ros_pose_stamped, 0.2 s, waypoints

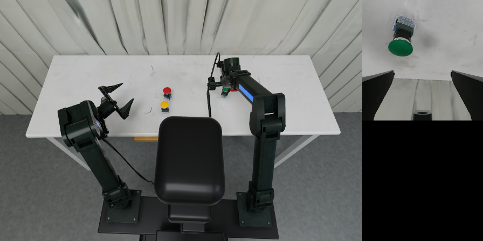R 553 -157 126, 56 8 -83, -15 99 0, 83. L 430 278 201, 77 -64 1, -37 -45 -81, 83. Camera -125 40 974, 48 0 -88, 2 -100 2
right_pose: {position: {x: 0.5528, y: -0.1568, z: 0.1263}, orientation: {x: -0.073, y: 0.953, z: 0.020, w: 0.293}}
right_gripper: {position: 0.0827}
left_pose: {position: {x: 0.4302, y: 0.2778, z: 0.2005}, orientation: {x: -0.480, y: 0.516, z: -0.704, w: 0.090}}
left_gripper: {position: 0.0828}

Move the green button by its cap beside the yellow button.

right_pose: {position: {x: 0.5613, y: -0.1786, z: 0.1243}, orientation: {x: -0.062, y: 0.954, z: 0.022, w: 0.294}}
right_gripper: {position: 0.0836}
left_pose: {position: {x: 0.4307, y: 0.2781, z: 0.1997}, orientation: {x: -0.482, y: 0.515, z: -0.703, w: 0.090}}
left_gripper: {position: 0.0838}
